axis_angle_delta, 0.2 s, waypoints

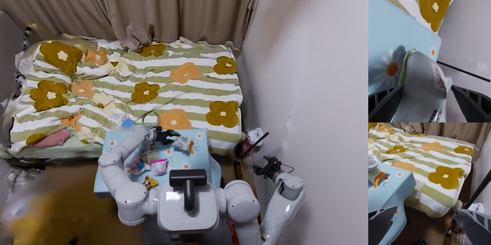R 250 -413 241, 75 31 -58, 37 -93 -2, 79. L 460 39 81, 10 -87 -49, 20 -46 86, 61. Camera -113 29 1383, 47 -3 -88, -3 -100 2

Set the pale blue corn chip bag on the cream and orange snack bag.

left position: -0.1 0.0 -0.7; rotation: -0.89 -0.30 -0.35 0.4; gripper: 5.8
